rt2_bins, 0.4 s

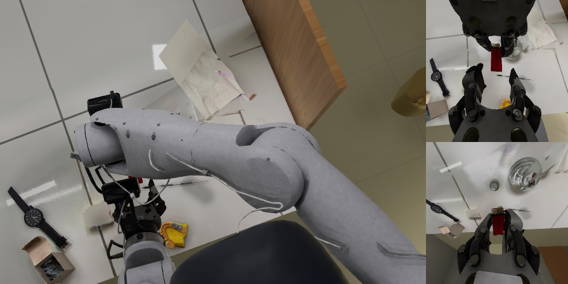R 432 111 123, 6 -1 -100, -11 -99 0, 26. L 360 117 140, 80 -10 -59, -12 -99 0, 53. Camera 194 9 1265, 17 -7 -98, -37 -93 0

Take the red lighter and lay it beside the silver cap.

0 128 128 128 128 128 128 255 136 127 122 128 128 128 143
